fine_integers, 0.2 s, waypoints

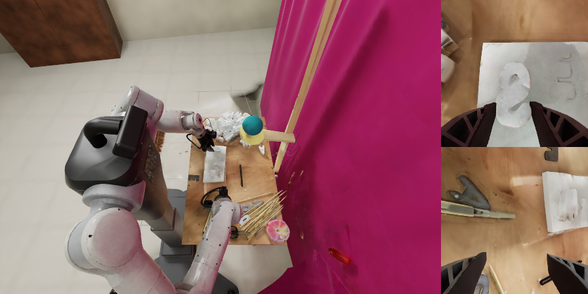R 272 62 102, -5 51 -86, 10 86 51, 56. L 217 404 41, 41 -4 -91, -10 -100 0, 31. Camera 256 -292 1060, 1 57 -82, 100 -2 0
27202,6239,10160,-1329,-29534,-8128,5643,21750,40409,4122,30483,-1464,6635,3138

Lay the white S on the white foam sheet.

27219,6211,10163,-1301,-29540,-8139,5706,21867,40305,3419,30479,-1321,6696,4606
